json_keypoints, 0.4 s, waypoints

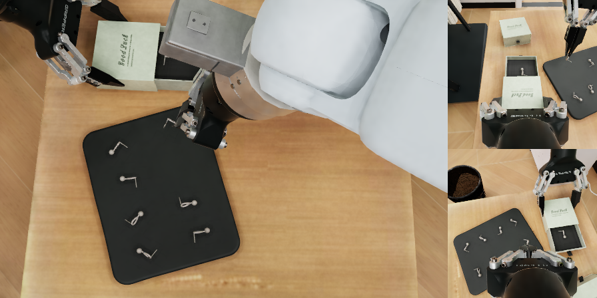R 514 88 534, 7 43 -90, 99 -17 0, 5. L 614 172 491, -1 -57 -82, -100 2 0, 78. Camera 303 2 1160, 28 6 -96, 6 -100 -4
{"right": {"points": [504.7, 35.7, 641.4, 501.5, 89.9, 533.7, 525.7, 85.8, 533.7]}, "left": {"points": [614.6, 241.1, 589.6, 564.9, 173.0, 491.1, 663.0, 171.5, 491.5]}}

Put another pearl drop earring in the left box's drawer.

{"right": {"points": [573.0, 37.3, 638.5, 568.2, 94.3, 532.6, 588.1, 92.5, 532.6]}, "left": {"points": [613.4, 241.3, 589.2, 567.9, 172.4, 491.0, 658.4, 171.4, 491.5]}}
